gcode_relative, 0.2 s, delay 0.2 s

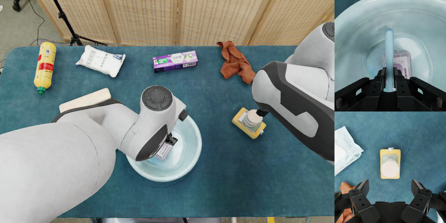R 553 -301 197, 0 0 -100, -79 62 0, 75. L 453 31 69, 0 0 -100, -58 -82 0, 13. Camera 244 -9 852, 37 3 -93, 9 -100 0

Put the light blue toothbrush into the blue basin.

T1 G91 G1 X0.0 Y0.0 Z0.0 A0.0 B0.0 C0.0 S75.0
T2 G91 G1 X-0.1 Y-0.6 Z-4.2 A0.0 B0.0 C0.0 S0.0
